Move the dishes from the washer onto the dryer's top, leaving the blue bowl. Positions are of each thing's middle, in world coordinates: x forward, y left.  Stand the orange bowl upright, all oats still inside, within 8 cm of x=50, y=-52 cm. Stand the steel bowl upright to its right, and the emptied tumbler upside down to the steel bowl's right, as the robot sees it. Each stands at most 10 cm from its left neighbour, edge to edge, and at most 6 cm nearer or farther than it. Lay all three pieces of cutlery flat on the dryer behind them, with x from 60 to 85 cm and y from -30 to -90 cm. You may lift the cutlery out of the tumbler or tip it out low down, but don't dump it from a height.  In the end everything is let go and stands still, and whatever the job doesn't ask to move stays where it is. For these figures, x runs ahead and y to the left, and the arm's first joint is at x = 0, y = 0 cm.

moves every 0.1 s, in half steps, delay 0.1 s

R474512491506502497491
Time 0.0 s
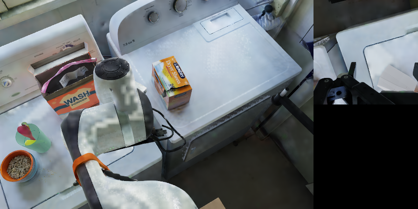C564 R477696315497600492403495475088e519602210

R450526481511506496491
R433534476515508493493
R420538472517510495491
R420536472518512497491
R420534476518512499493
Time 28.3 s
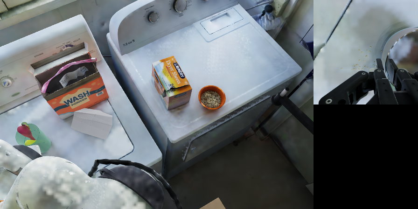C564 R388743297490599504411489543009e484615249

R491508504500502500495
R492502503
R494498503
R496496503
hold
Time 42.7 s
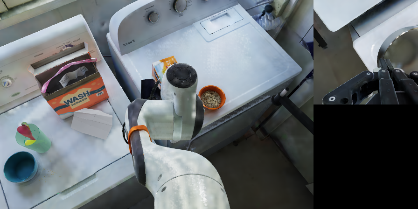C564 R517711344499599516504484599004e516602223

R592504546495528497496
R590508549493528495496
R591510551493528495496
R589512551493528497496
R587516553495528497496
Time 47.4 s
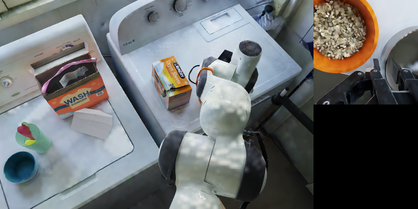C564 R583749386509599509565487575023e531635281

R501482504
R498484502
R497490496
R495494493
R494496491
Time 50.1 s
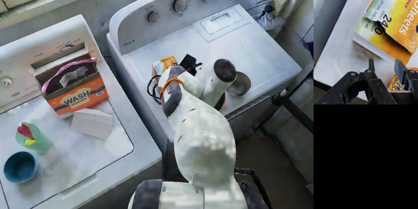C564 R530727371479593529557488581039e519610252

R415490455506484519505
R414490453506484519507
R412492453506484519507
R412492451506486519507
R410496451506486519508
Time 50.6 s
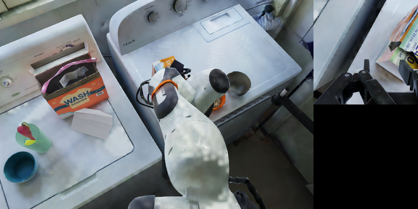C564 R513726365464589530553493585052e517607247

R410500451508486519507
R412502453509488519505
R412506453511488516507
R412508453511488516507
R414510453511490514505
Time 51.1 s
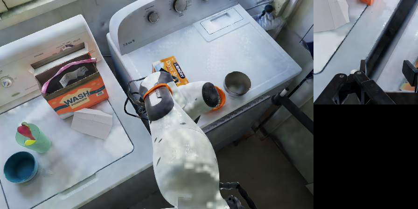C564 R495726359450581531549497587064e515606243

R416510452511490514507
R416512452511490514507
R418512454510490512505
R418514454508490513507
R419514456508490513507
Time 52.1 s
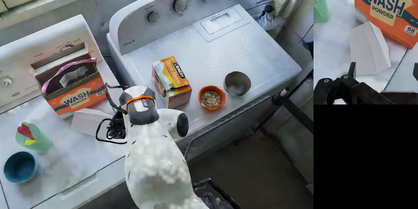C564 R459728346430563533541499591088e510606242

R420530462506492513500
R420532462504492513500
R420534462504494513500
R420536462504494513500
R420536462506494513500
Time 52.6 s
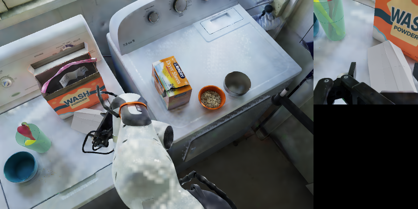C564 R442729339421553532538500592088e507607244

R418536460506494513500
R418538462506496513500
R418538462506496513500
R418538462506498513500
R416538464506498513500
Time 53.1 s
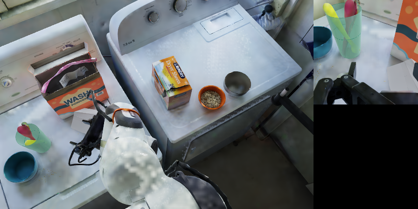C564 R425731333415541532536501593088e503609249

R416538464506498513500
R441536476503498508500
R445536479503498506500
R450534485505500505500
R450532483505500505500
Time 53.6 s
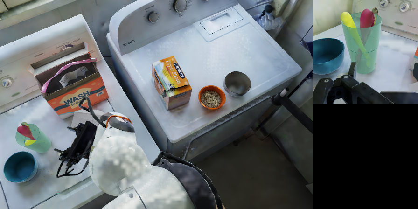C564 R411733328411531533536502593088e500612254

R454534480505500503500
R460534481502498502500
R467532486502498502500
R475530488
R480530489
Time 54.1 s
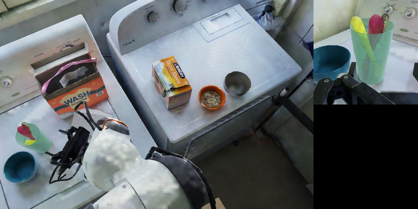C564 R403734325410525534536501593088e497614257

R481528487502500498500
R479528486
R479528484502500500500
R481528485
R488528488
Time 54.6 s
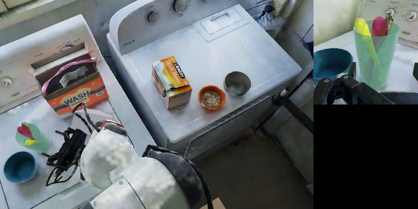C564 R400734324409523536537501593088e496615258

R494528491
R497528492
R497526492
R497524492
R497518494
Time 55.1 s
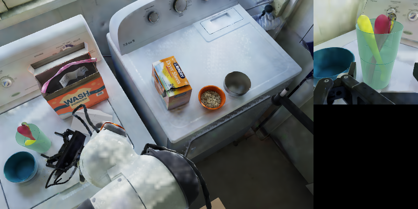C564 R399736323409522536537500593088e495616260

R498512498
R500504500
hold
hold
hold
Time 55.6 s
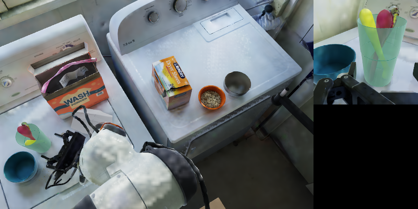C564 R399738323409523535536500593088e495618261

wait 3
R502496500
R502496500
R485500507
R470506516
R451512523
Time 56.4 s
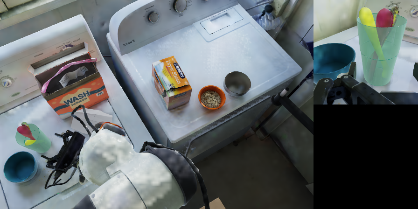C564 R398738324410524535536500593088e494618261

R438520526
R436528528
R438534528
R448536526
R456534524
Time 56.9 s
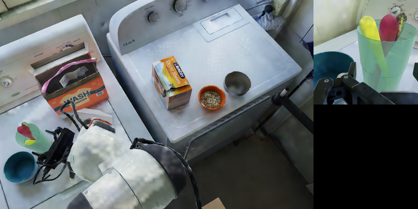C564 R389738327409524535536500593088e491621264

R463530521
R469526518
R474524515
R480522512
R486520511
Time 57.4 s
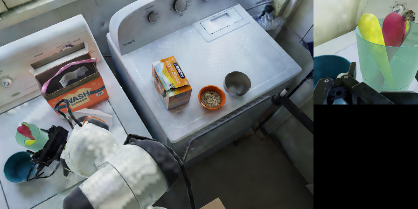C564 R383741329409524535536500593088e488624267

R491518508
R495516507
R497516507
R499516506
R499516506
R499514506500500500467
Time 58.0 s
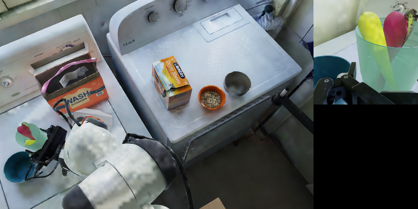C564 R381741329409524535536500593088e487625268

R499510506500500500467
R499504504500500500470
R502502502500500500480
R504502499500500500482
R504502499500500500482
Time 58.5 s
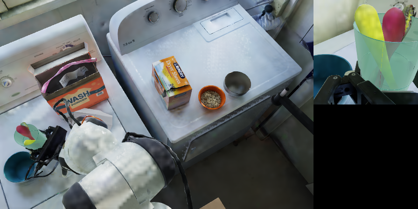C564 R381743330409524535536500593073e487626269

R504502499500500500482
R504502499
R504502499
R504502499
R504502499
R504488499
R504474499
R504444499
R504414499
R502386498
R501366492
R502390487
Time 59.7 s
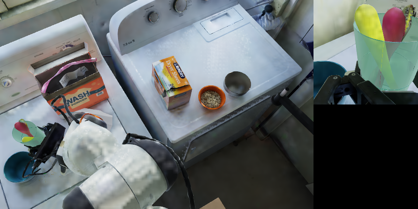C564 R381736332410524536537499593073e488624266

R505420481
R509452480
R509472480
R505478483494498503490
R503476485
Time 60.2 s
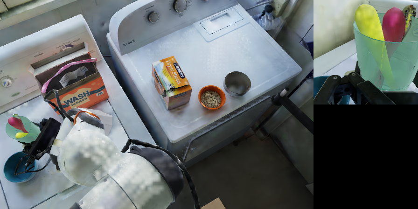C564 R381728332410525536537498593073e490618260

R502474487
R502476489
R501482494
R501492496
hold
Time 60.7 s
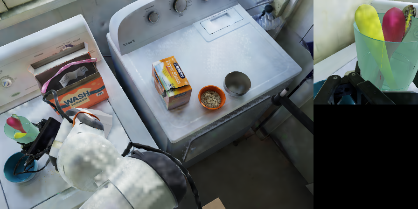C564 R381724330410524535536501593073e491617258

R500506500
R498506502
R497504505
R497502505
R494502503
R521500516
R548496530
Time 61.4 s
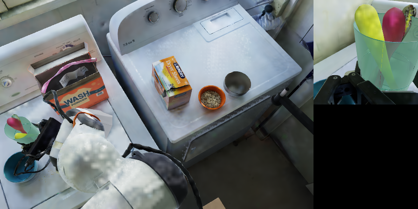C564 R382724330410524535536501593073e492616257

R568494540
R583488544
R591482540
R590476537
R592472534
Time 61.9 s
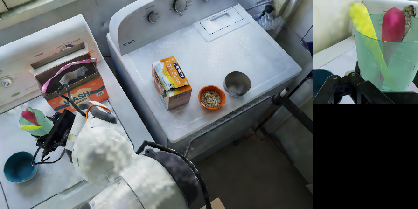C564 R394725338410525535536501593073e496616258

R589472533
R589472533
R589472533500498502490
R589472533
R588472535
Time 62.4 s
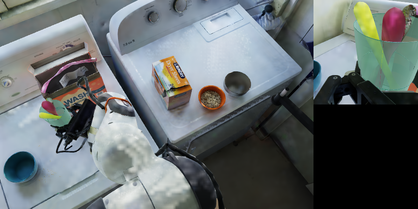C564 R411722346410526535536500593073e501613257

R588472535
R586472535502500502490
R584472536
R584470538
R584468540
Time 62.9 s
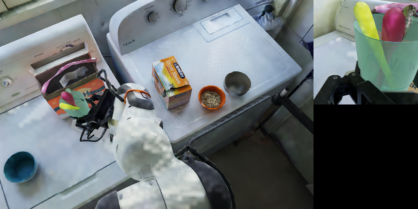C564 R427720354410526535536499593073e506612257

R583468542502500502490
R582468546504498499490
R580468550
R578468551504498499490
R577470555504498499490
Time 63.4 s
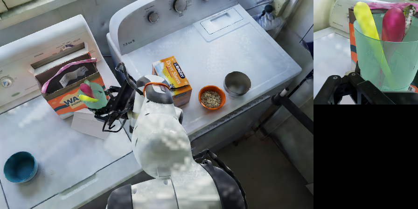C564 R444717361410528535535498593073e511612257

R577472555506498497490
R577474557506496497490
R576478559507496495490
R576480561507494495490
R577484563507494493490
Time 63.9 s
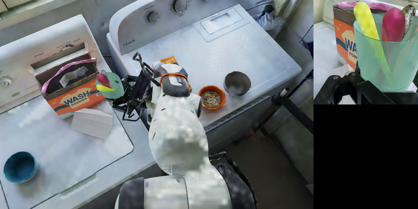C564 R460712369412531535534493594073e514612257

R577488565508494490490
R577490567508494488490
R575490568510494488490
R575490568512494486490
R575490568511494484490
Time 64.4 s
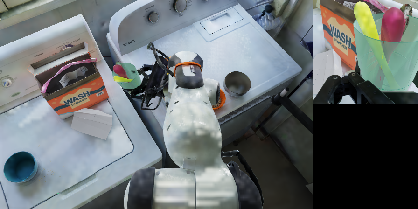C564 R476710379414538535532485594073e518614260

R577492567511494484490
R577492567513494481490
R579494567514494479490
R579496567514494477490
R580498569516494475490
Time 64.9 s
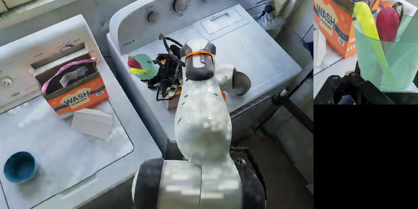C564 R491708388419547536527475593073e520616264

R580502571517494470490
R582504572519494470490
R583510574519494468490
R585512574520492466490
R585516574520492466490
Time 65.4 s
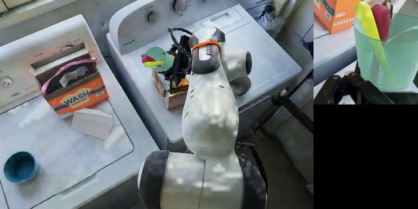C564 R507708397427557538519464591073e522619267

R585520576520492464490
R585522576518492464490
R583526574518492464490
R583530574518492462490
R582534572518490462490
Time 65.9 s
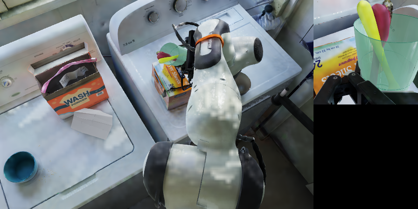C564 R523710406440568542509453588073e524624273

R580538573516490463490
R580542571513490461490
R578546571513490461490
R576550572513490461490
R574554570511490461490
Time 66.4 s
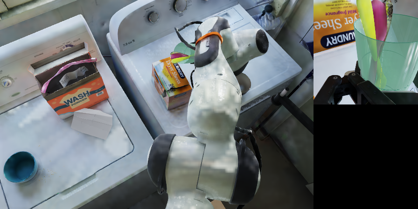C564 R539717414454577544495448585073e525631279

R571558568511492459490
R569560569509492460490
R565564567509492458490
R561568566509490458490
R556568563509490460490
